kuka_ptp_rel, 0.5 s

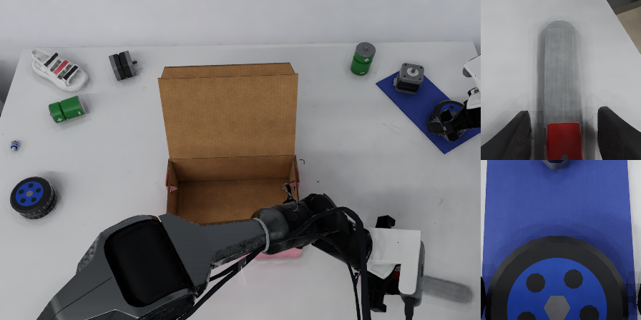R joints -20 125 -85 38 40 -77, 482 -383 28, 44 24 -86, 50 -87 1, 88. L joints -60 134 -92 -79 36 106, 179 -247 20, -20 -77 -61, -97 25 0, 38. Camera 5 1 706, 49 2 -87, 1 -100 -2

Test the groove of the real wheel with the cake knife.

R: PTP_REL {A1 -0.05, A2 -0.03, A3 0.03, A4 0.29, A5 -0.07, A6 -0.14}
R: GRIP(47.2)
L: PTP_REL {A1 -0.04, A2 0.00, A3 -0.02, A4 -0.08, A5 -0.04, A6 0.05}
L: GRIP(0.0)
